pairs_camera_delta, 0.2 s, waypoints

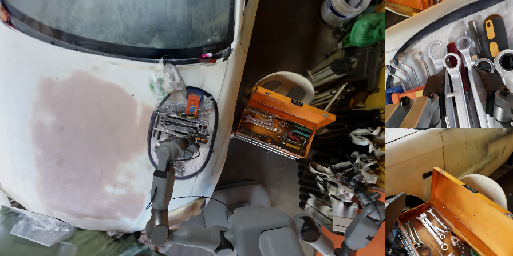R 758 162 1353, -49 -82 30, 86 -51 3, 100. L 19 30 1376, 41 -28 87, -37 82 44, 26. Camera 1492, 0 -5 -100

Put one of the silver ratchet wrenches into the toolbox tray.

L: position x=-39 y=+4 z=+2 rotation rx=+0.1 ry=+0.1 rz=-0.7 grip=+1
